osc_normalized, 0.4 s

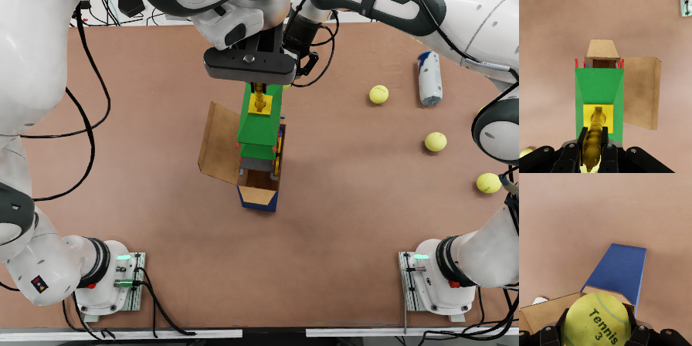R 456 -27 337, -38 34 -86, -14 -94 -31, 62. L 276 27 556, 1 0 -100, 14 99 0, 19. Camera -81 21 1039, 35 1 -94, 0 -100 -1

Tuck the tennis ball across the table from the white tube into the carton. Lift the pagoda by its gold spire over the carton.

[0.001, 0.000, 0.002, 0.000, 0.000, 0.000, 0.49, 0.000, -0.002, -0.002, 0.000, 0.000, 0.000, 1.00]
